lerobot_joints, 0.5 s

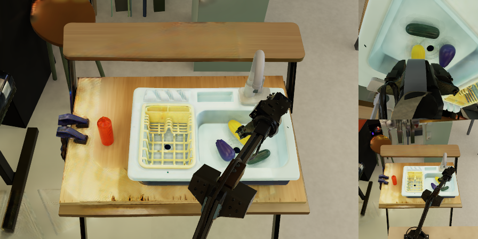R joints -31 29 -24 20 78 108, 403 -179 60, 21 20 -96, -60 80 3, 49. Camera -174 8 939, 56 -2 -83, 1 -100 2
{"j1.pos": -30.7, "j2.pos": 29.1, "j3.pos": -23.8, "j4.pos": 19.6, "j5.pos": 77.7, "j6.pos": 108.0, "grip.pos": 97}

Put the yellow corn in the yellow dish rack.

{"j1.pos": -30.3, "j2.pos": 28.9, "j3.pos": -22.6, "j4.pos": 20.5, "j5.pos": 76.1, "j6.pos": 107.8, "grip.pos": 98}
